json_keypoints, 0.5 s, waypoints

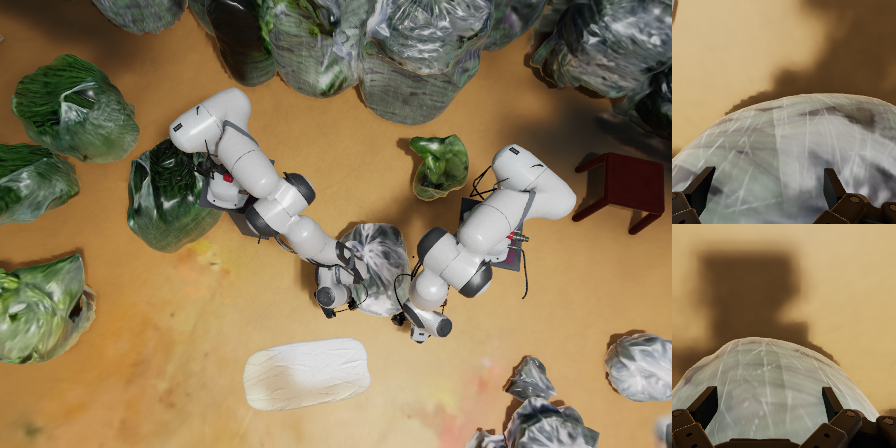R -317 -266 147, 24 32 -92, -75 66 4, 88. L -301 -38 176, 25 -24 -94, 74 67 3, 88. Camera -595 -11 1901, 32 5 -95, 20 -98 2
{"right": {"points": [-345.3, -304.6, 256.7, -276.0, -301.9, 144.7, -357.4, -230.3, 148.6]}, "left": {"points": [-330.5, -10.1, 288.3, -260.4, -2.1, 177.1, -340.9, -74.6, 173.9]}}

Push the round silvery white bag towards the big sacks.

{"right": {"points": [-323.0, -289.9, 262.3, -250.2, -285.4, 152.6, -329.5, -211.6, 156.7]}, "left": {"points": [-301.8, -15.5, 284.0, -228.4, -6.2, 175.2, -307.0, -80.3, 169.6]}}
